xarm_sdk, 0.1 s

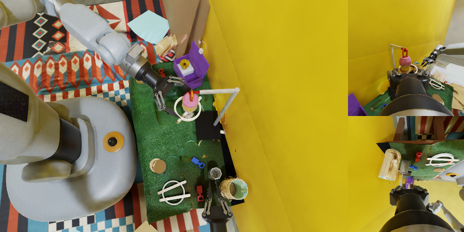R 557 -257 131, 19 91 -37, -98 15 -13, 17. L 514 -9 248, 66 -69 -31, -72 -69 0, 88. Camera 422 -247 848, 7 34 -94, 98 -19 0
right.set_servo_cartesian([557.1, -256.8, 131.3, -159.8, 67.0, -80.3])
right.set_gripper_position(143)
left.set_servo_cartesian([514.1, -9.3, 248.3, -179.8, -71.8, -46.4])
left.set_gripper_position(734)

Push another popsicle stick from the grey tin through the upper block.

right.set_servo_cartesian([562.4, -244.6, 125.1, -160.0, 67.1, -80.5])
right.set_gripper_position(142)
left.set_servo_cartesian([514.1, -9.3, 248.3, -179.7, -71.8, -46.5])
left.set_gripper_position(645)
